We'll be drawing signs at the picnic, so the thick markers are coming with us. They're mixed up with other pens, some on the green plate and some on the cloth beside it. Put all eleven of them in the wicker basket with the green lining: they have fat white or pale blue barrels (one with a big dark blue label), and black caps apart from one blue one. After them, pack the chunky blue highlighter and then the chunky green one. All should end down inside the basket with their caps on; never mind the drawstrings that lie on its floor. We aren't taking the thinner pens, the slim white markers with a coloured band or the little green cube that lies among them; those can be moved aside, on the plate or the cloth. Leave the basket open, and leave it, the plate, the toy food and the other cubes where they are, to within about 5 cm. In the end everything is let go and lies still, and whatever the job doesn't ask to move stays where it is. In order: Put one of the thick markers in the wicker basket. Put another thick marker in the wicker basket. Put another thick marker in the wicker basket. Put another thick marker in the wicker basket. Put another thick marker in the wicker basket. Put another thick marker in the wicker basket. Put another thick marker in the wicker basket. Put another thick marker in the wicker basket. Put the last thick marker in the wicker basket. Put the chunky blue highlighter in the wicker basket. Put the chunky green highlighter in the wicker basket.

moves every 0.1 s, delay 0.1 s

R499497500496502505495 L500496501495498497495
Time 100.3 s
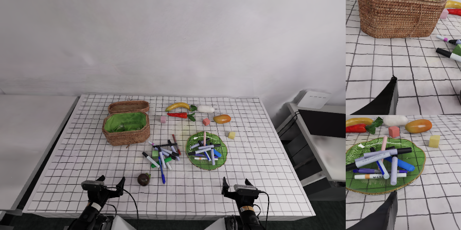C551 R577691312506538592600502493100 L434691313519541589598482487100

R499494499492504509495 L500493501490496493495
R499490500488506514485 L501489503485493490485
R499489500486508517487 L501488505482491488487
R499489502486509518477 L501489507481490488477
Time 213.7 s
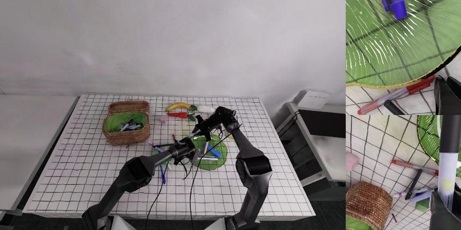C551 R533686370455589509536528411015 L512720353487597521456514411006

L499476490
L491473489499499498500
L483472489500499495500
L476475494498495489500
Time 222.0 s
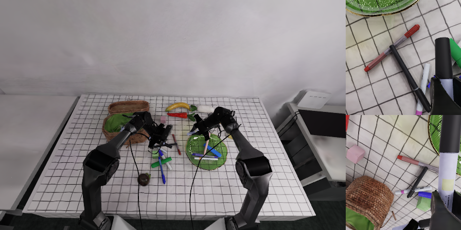C551 R529684371453587514542536416015 L489693359540592495464511407016

R465492500519484506490 L465484514501484500490
R465493501520485505490 L464487515501483500490
R465493501520485505490 L464488516501483500490
R465493501521485504490 L464490518500483499490
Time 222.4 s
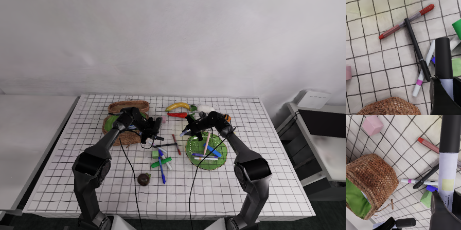C551 R518684371446582522553553434015 L478686365540591505481514403016

R465494501521486504490 L464491519500483499490
R465494502522486504490 L464491521501482498490
R465494502522487504490 L464490522501482498490
R465494502522487503490 L464492524501482497490
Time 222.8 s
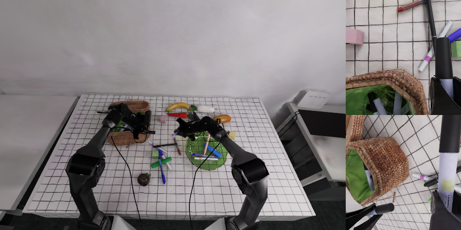C551 R506684372440574530561567458015 L465683371539591513501514401015

R466495502522488502490 L465494525500482497490
R466497502522488502490 L466501527498481497490
R466500502522489501490 L468508528497481497490
R470501502519490501490 L473519528494480497490
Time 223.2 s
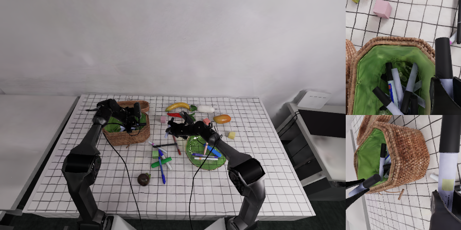C551 R495683373433565537564575485015 L453680380537590523523515404015

R475500502517492501490 L477526528492480498490
R481500501513494500490 L486534527490481499490
R487500502510496500490 L494537525490483499490
R492499501506498500490 L499530516492488500490
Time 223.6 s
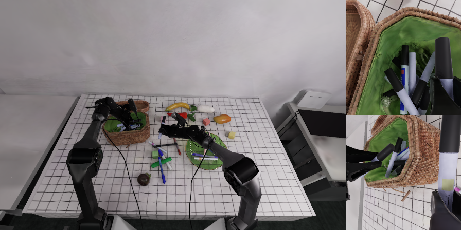C551 R486683373429557541565576505015 L446687389533591523544507410015

R492500501505498500490 L504527511493491500490
R491500500506498501490 L509525509494493500490
R493500500505499501490 L510519507495496500490
R492499500505498501490 L509517504496497500490
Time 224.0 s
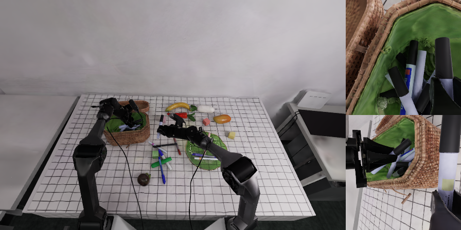C551 R484684374429555544565575512015 L446694393531593520554501416015

R491500500506498500490 L508516503496498500490
R489500500507497500490 L508516503497498500490
R488500500507497500490 L509517502496499501490
R492499500505498500490 L507514501497499501490
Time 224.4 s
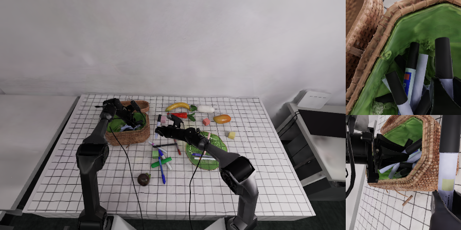C551 R481684374428552545565574519015 L447697393530594518557498418015

R496498500 L507513501
R498497500 L506513502497500500490
R499497500 L506514501497500500490
R499497501 L506516501497500500490
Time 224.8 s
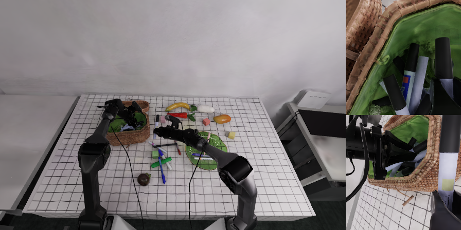C551 R479684373427551545565573522015 L448699394529594517558497419015

R499497500 L506516501497500500490
R499497500 L506515501497501500490
R499498500 L505512500
L505509500
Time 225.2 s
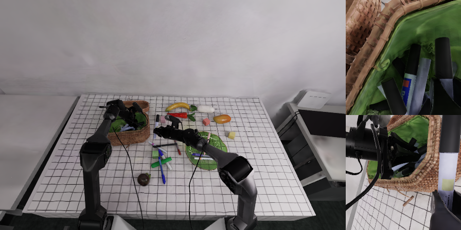C551 R479684374427551546565573522015 L448702394529594515559495419015

L505507500
L504506500
L504506500
L504506500
